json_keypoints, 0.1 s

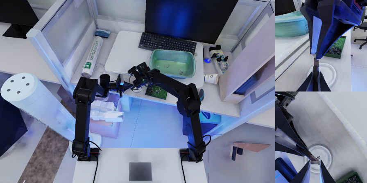R 438 19 17, 37 35 -86, 71 -71 1, 16. L 438 58 -11, 16 -98 -10, -99 -15 -6, 11. Camera -134 29 873, 51 -2 -86, 0 -100 2
{"right": {"points": [394.3, -23.7, 120.2, 425.6, 31.6, 16.8, 451.0, 6.3, 17.2]}, "left": {"points": [418.5, 175.7, 1.6, 422.5, 55.6, -11.8, 452.7, 60.3, -9.8]}}

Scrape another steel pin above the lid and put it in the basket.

{"right": {"points": [393.4, -24.2, 114.9, 429.4, 25.1, 11.2, 443.6, 11.0, 11.3]}, "left": {"points": [417.7, 174.8, 2.6, 425.0, 55.2, -9.8, 444.7, 58.0, -8.4]}}
